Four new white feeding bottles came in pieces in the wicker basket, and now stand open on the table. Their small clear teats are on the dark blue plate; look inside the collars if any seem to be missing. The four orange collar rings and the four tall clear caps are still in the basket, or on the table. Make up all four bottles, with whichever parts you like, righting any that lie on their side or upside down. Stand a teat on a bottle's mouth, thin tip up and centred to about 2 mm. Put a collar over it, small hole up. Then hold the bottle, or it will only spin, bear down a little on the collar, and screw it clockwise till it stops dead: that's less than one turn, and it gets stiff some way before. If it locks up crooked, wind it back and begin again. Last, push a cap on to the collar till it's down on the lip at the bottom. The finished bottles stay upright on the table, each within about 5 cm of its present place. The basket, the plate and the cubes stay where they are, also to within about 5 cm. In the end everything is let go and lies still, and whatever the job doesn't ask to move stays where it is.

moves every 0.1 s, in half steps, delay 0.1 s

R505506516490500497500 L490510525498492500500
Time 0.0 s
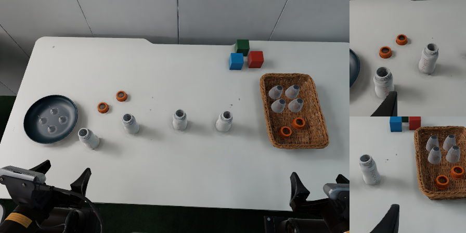C565 R578648278501553585600504496098 L434646284523551583597494477098

R508510530481500491500 L481518547494482500500
R515520551469498488500 L459538581490468499500
R521524569463498484500 L443554602486458499500
R527532580459496485500 L425566607484454499500
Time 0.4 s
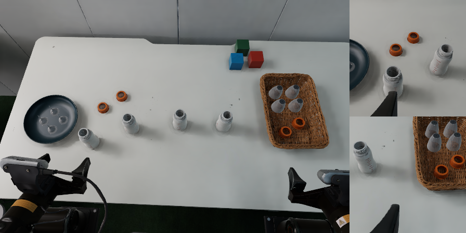C565 R579652283502565576600501496098 L430650292513555582599493488098

R530538584457494485500 L413570602484452501500
R534546584457492487486 L410566592484458501483
R532552584457492491486 L407564584484462501483
R530558586460492495493 L411562580484468501491
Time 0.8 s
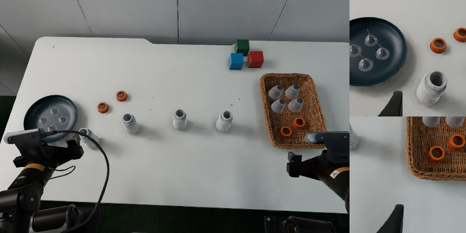C565 R583660296506583555600493500088 L416662308492565575599494516086

R530562588460494497500 L415562578484470501500
R532568590462492497500 L417568574484472501500
R532574590462492497500 L415568574484474499500
R532588590464492498485 L412580568486476499488
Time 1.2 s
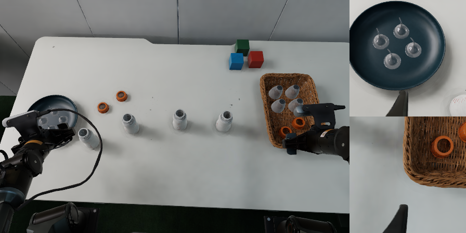C565 R587672309504595531600495505085 L402675319480575563595497532082

R532596590466494500485 L414592562484478497488
R529604578468494502493 L421596549488480499494
R526606566470496502500 L426598537488482499500
R521588547478496501500 L443580524492486501500
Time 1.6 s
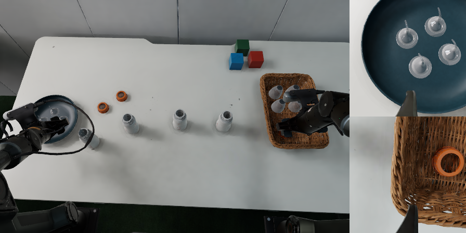C565 R590689322501600509600498509071 L389692327475582551590500544070

R516568533484496501500 L457560517494490500500
R513536519492496499500 L475530512498494500500
R511514511 L487512509
R508504505 L493502509
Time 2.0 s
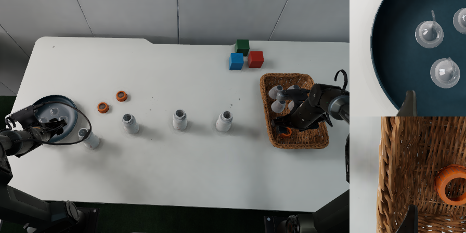C565 R592700327499600499600501510071 L384702329473585546587501549070

R508502503 L495500508
R508500503 L494500506
R508500503 L494500506
R506500504 L496498504
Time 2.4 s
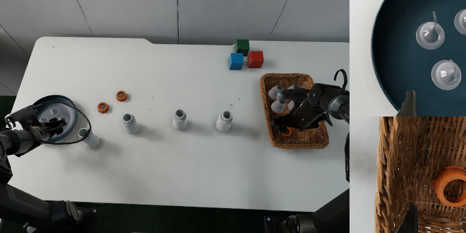C565 R592700327500600499599500510071 L383702329473585546587501549070

R504502502 L498498504
hold
hold
hold
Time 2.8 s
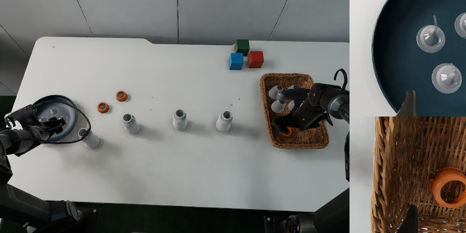C565 R593700328500600499599500511071 L383702330473584547587501549070

hold
R502526504500502502486 L497512508502500500486
R504552506500502502485 L493524516504500500486
R502562506500502502493 L489534523504500500480
R498560502 L488538527506502500486
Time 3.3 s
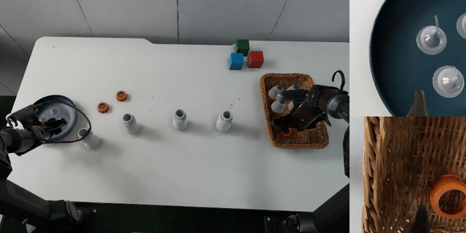C565 R594705329501600500599499511057 L382705331473584547587501549054

R496538496 L488536525504500500493
R496518494 L489532523
R496506494 L493518515
R495504492 L497506508
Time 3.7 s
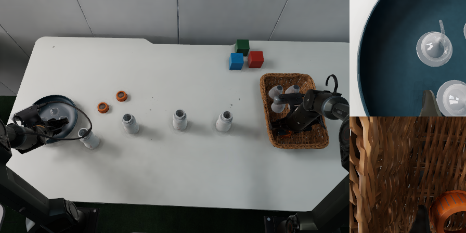C565 R594711329500600500599499511056 L380711335473583548588500548044

R495504492
R495504492
R496502494
R498502496
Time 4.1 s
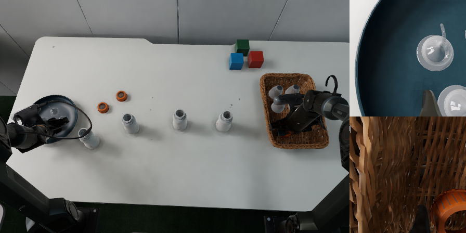C565 R594711329500600500599500511056 L380711336473583549588500548044

hold
hold
hold
hold
R500500500500500500476 L500500498500500500472
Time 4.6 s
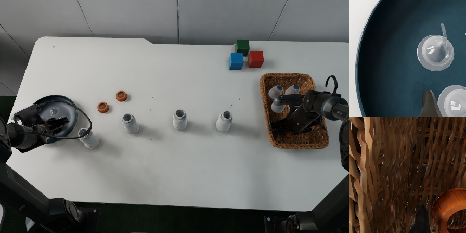C565 R593711328500600500599500510056 L380711336473583549588500548044

R500500500500500500476 L500500498500500500472
R500500500500500500488 L500500500500500500486
R500500500500500500494 L502500500500502500495
R500500500500500500494 L502500500500502500495
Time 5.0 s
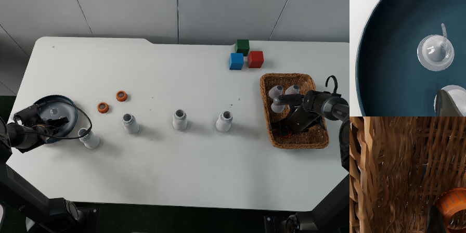C565 R593711328500600500599500510039 L380711336473583549587500549021

R500500500500500500494 L502500500500502500495
R500500500500500500505 L500500500500502500505
L500502498
R500470500 L504470500
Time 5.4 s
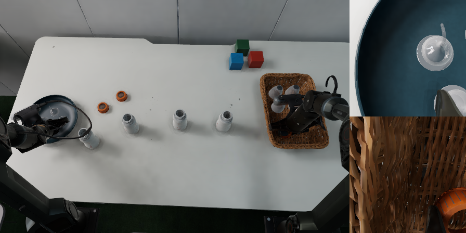C565 R593711328500600500599500510038 L380711336473583549587499548021

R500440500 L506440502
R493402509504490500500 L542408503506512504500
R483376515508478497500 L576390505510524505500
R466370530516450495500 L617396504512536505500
